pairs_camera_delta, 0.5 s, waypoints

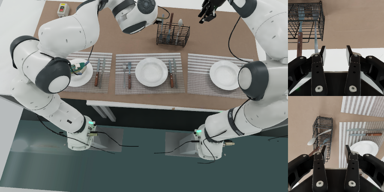R 310 -421 936, -31 34 89, 1 94 -35, 42. L 32 -423 986, 7 -23 97, -99 -13 4, 43. Camera 1022, 1 -35 -94

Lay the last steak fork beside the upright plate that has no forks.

R: position x=+0 y=+0 z=+0 rotation rx=-0.1 ry=+0.1 rz=+0.0 grip=-1 | L: position x=+6 y=-21 z=-3 rotation rx=+2.8 ry=+0.4 rz=+0.4 grip=-1
